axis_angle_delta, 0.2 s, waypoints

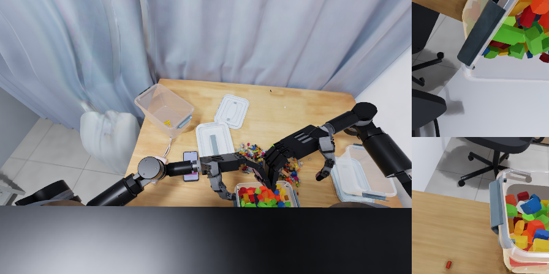R 317 -365 263, -97 25 4, 9 49 -86, 114, tips -36 85 168, 49 205 223, 45 231 198, 42 246 163. L 260 -114 241, -69 -62 37, -25 69 69, 113, tips -31 -92 164, 39 -211 208, 30 -235 182, 27 -252 150. Base. Camera 114 0 904, 50 1 -86, 1 -100 0

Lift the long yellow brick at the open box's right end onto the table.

right position: -0.4 2.1 0.0; gripper: 11.5; thumb: 0.0 0.0 0.0; index: 0.0 0.0 0.0; middle: 0.0 0.0 0.0; ring: 0.0 0.0 0.0
left position: -0.5 2.0 0.1; rotation: 0.19 -0.24 0.95 0.4; gripper: 11.4; thumb: 0.0 0.0 0.0; index: -0.1 0.0 0.0; middle: 0.0 0.0 0.0; ring: 0.0 0.0 0.0
base: 0.0 0.0 0.0
